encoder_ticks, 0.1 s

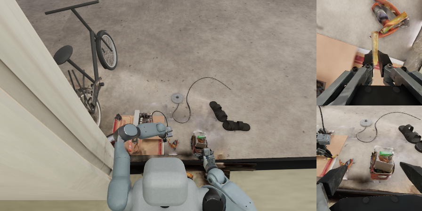R joints -115 32 43 138 60 -19 29, 383 -282 283, 82 9 -57, 12 -99 1, 101. L joints -25 -85 106 -64 -86 34 16, 534 -24 78, 9 -17 -98, -96 -29 -4, 11. Camera -102 11 1548, 57 2 -82, 0 -100 -2
739,2410,2540,3622,2730,1837,2373,101,1766,1080,3254,1315,1072,2434,2229,11

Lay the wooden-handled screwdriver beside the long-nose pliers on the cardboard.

739,2410,2540,3622,2730,1837,2373,101,1758,1080,3270,1305,1118,2409,2226,0
